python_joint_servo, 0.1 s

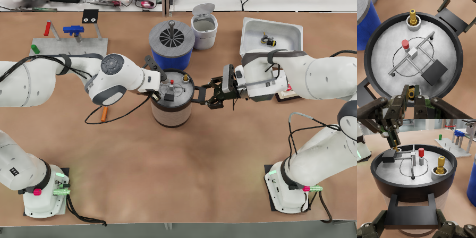R joints 41 -11 -3 -157 111 142 -141, 321 -153 190, 14 84 -53, 99 -16 0, 77. L joints -43 -6 -18 -141 3 158 -7, 300 38 243, 24 -33 -91, -82 -57 0, 13. Camera -288 -23 1250, 42 -2 -91, -2 -100 2
right.servo_j([0.714, -0.184, -0.060, -2.744, 1.930, 2.471, -2.468])
right.gripper.move(0.077)
left.servo_j([-0.753, -0.103, -0.306, -2.459, 0.047, 2.751, -0.118])
left.gripper.move(0.013)

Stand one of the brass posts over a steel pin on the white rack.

right.gripper.move(0.038)
left.servo_j([-0.753, -0.112, -0.307, -2.454, 0.039, 2.738, -0.111])
left.gripper.move(0.000)
